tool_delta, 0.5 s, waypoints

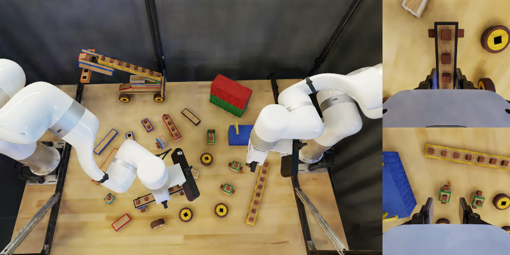R 195 832 285, 0 100 0, -22 0 -98, 40. L -126 922 182, -3 100 -1, 36 0 -93, 31. Camera 988, -2 90 44, 100 2 0

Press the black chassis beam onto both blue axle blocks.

R500500500500500500499 L500500505500500500489
